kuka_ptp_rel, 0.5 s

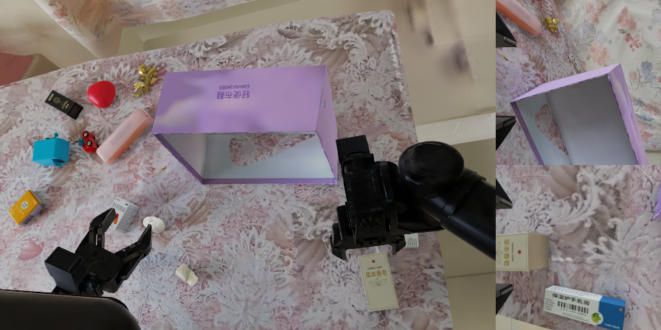R joints -33 -46 63 -99 -149 54 -88, 253 -178 99, -27 -1 -96, 17 -99 -3, 75. L joints 61 54 -2 -138 21 4 25, 273 233 181, 88 -22 -42, -33 -92 -21, 70. Camera 155 -198 890, 29 28 -91, 8 -96 -27

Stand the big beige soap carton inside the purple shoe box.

R: PTP_REL {A1 -6.05, A2 -0.19, A3 8.25, A4 1.46, A5 -0.92, A6 -0.73, A7 3.14}
R: GRIP(74.5)
L: PTP_REL {A1 4.16, A2 -0.56, A3 4.04, A4 1.08, A5 5.14, A6 -3.58, A7 -2.70}
